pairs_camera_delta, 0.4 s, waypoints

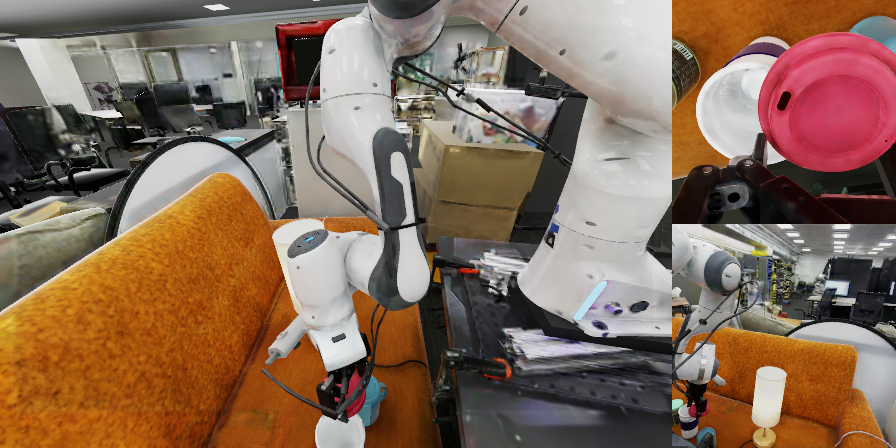R 37 340 520, 23 92 31, 51 -39 76, 86. Camera 718, -4 -89 -46

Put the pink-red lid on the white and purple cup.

position x=+2 y=-6 z=-14 rotation rx=+0.5 ry=+3.2 rz=+2.8 grip=-39
